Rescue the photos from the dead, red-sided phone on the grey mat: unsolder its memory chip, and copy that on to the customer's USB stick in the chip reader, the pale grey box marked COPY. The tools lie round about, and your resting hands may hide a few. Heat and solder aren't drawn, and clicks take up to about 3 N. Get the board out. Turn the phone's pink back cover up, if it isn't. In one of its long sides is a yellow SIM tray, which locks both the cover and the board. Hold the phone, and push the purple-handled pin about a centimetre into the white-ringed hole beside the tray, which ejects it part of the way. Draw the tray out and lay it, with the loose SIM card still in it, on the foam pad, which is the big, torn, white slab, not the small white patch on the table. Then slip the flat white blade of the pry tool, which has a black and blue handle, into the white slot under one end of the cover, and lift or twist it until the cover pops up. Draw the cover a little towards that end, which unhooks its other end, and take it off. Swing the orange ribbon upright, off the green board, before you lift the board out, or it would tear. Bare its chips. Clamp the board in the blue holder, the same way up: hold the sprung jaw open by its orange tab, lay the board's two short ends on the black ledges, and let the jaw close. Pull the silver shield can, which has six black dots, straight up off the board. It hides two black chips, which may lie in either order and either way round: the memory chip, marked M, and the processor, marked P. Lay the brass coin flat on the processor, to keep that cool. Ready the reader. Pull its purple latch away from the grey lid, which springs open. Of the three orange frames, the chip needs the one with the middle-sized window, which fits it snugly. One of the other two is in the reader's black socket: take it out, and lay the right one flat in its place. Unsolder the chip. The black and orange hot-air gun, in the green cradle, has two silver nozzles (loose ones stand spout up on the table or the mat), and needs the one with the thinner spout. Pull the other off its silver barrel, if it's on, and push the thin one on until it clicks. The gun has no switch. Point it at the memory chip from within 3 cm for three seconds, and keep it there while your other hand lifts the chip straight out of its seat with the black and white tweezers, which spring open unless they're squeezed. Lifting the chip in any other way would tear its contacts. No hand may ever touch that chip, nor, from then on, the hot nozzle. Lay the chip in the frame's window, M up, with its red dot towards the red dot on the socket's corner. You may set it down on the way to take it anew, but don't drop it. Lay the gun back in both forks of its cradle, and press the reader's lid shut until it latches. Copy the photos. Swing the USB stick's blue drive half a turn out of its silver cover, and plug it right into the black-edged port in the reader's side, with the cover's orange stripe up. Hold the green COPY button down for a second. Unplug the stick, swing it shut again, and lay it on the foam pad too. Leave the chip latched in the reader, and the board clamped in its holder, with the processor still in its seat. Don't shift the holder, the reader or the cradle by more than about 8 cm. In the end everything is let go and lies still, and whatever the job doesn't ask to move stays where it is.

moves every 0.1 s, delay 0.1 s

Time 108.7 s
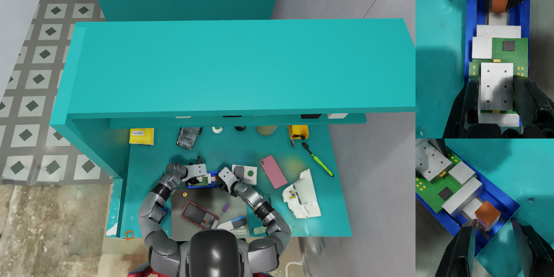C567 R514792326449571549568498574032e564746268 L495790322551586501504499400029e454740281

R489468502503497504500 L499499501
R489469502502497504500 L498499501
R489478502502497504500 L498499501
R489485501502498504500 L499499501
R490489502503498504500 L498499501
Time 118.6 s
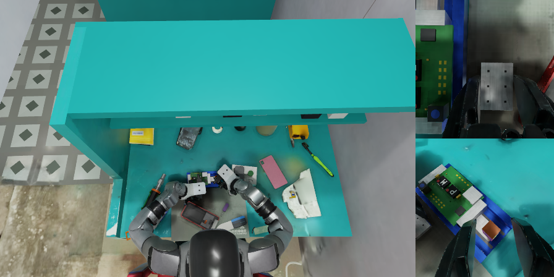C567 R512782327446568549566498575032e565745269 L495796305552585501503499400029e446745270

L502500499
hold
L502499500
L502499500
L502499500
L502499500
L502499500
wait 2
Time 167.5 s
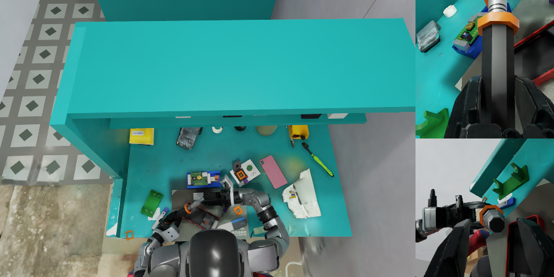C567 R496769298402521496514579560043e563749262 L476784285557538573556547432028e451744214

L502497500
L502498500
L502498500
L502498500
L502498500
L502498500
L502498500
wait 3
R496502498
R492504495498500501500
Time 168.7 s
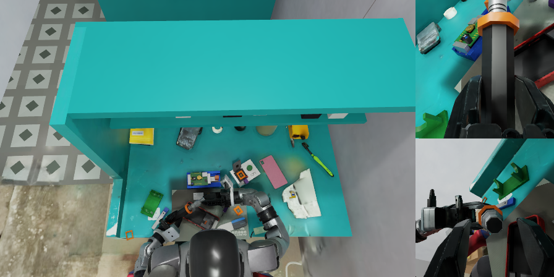C567 R496769297402520495514579560043e563750262 L477784285557537573557547432028e451744214

R489506494
R488508494
R489509494
R489509494
R493506496
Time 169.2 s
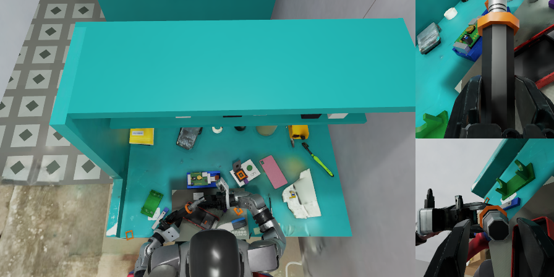C567 R492771295402519495513580559043e560751261 L477783285557537573557547432028e451744214

R497504498
R499503499500500499469
R499503499500500499469
R499502499500500499482
R499502499500500499489
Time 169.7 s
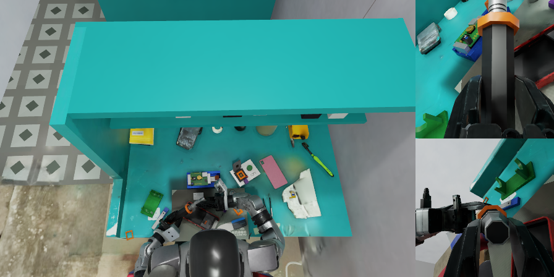C567 R490772295402519496513579559024e560752260 L477783285557537573557547432028e451744214

R499502499499500500489
R499502498499500500489
R499502498
R500501498
R504499500
R508497502
R511495504
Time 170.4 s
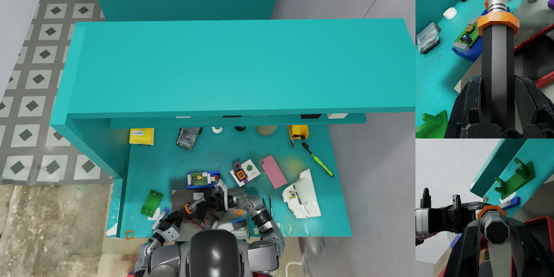C567 R491772294402519495513580559024e560752260 L477783285558537573557546432028e451744214

R512494507 L498500501
R515493508501500499490 L498500501
R516491508
R517497508507497489490
R517506508514494478490
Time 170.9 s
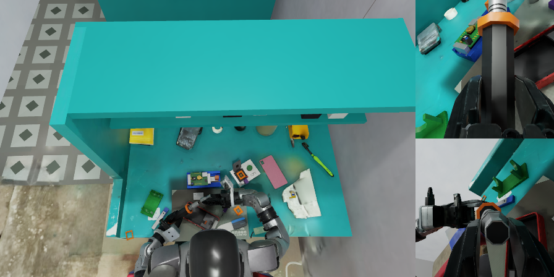C567 R497770297403523495515578561024e564749262 L477783285557536574557547433028e451744214

R514514506519492472490
R511520504518492472490
R508518503514493477490
R508516503512495481490
R509519504514495479490
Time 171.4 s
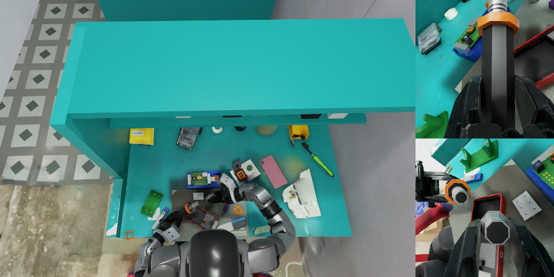C567 R503776300417555495530552580024e567744267 L477783285557536574557547433028e451744214

R511523505517494475490
R512524506517493474490
R512524506516493475490
R511521505513495480490
R509518505511496483490e494503503
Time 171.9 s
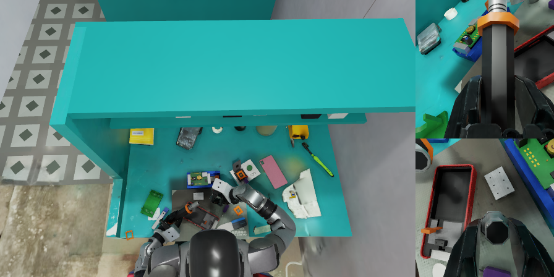C567 R507785302439579504534521592024e566743270 L477783285557537573557547432028e451744214

R508520505510496484490
R509524507511496483490
R508524506508498488490
R506522505505499493490
R503513505503500497490
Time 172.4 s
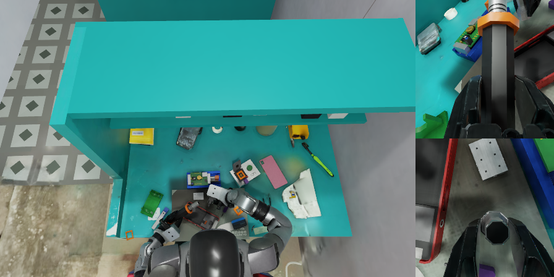C567 R509794302455589512531502595024e564744271 L477783285557537573557547432028e451744214

R502507503
R502502503
R502501503
R502501502
R502501502
R502501502
R502500503
R502500503
R502500502
R501501502
R501500502
R501500502
R501500502
R501500502
R501500502
R501500502
R501500502
R501500502
hold
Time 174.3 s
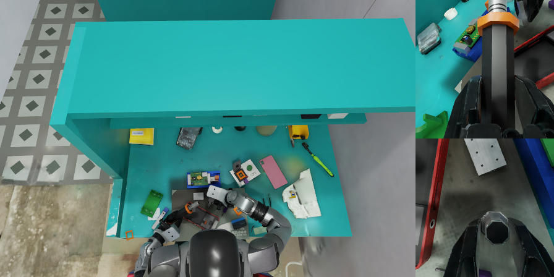C567 R510797303457589514531500595024e563745271 L477783285557537573557547432028e451744214

R501503502
R501506502
R500505501
R499502500
R499501499500500501514
R499501499500500501513
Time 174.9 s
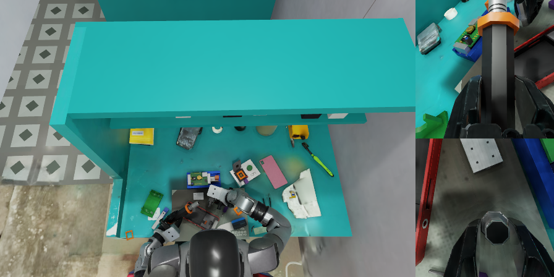C567 R510798304457589514531499595025e563745271 L477783285557537573557547432028e451744214

R499501499500500500509
hold
R500501498
hold
hold
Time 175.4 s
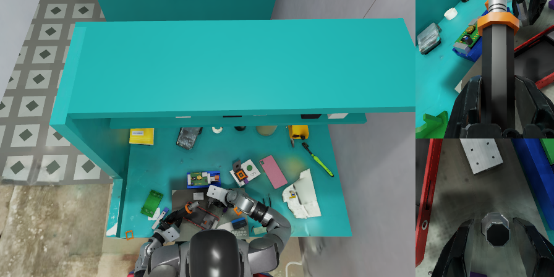C567 R510798304457589515531499595036e563745271 L477783285557537573557547432028e451744214

hold
R499489498
R500478499
R501469500
R501467500
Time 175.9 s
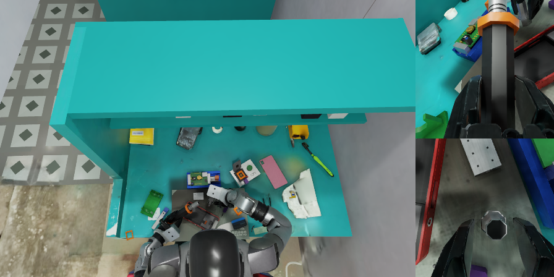C567 R511794304458589516530498595036e564744271 L477783285557537573557547432028e451744214

R505476500499501501500
R509485500499502501500
R518494503499504501506
R523498505499506501506
R523499506499506502505
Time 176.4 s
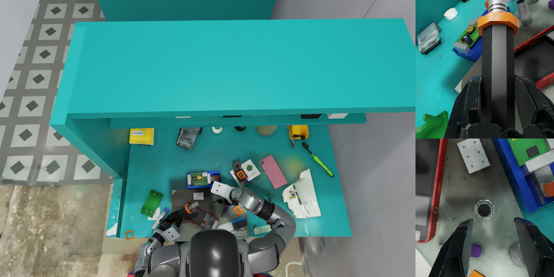C567 R515786305459590517534498594040e567741272 L477783285557537573557547432028e451744214

R519499506500505502500
R520499507500505502500
R521499507500505501500
R521502507500505501500
R519505506500505501500
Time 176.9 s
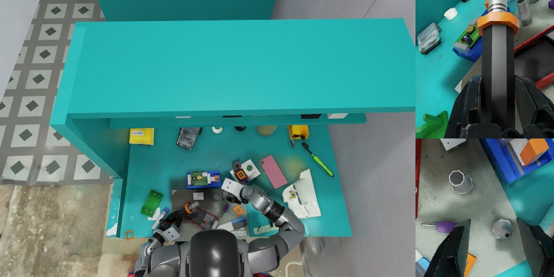C567 R525787308460590520540498592043e573738268 L477783285557537573557547432028e451744214

R512510505500504501500
R507513504
R504510504
R503506501
R502502501
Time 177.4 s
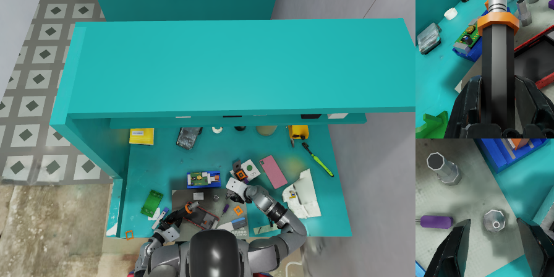C567 R528791309460589521544499590043e574738266 L477783285557537573557547432028e451744214

hold
R502501500
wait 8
R501501501500506500500
R501503501500512500500
R500504501500516501500
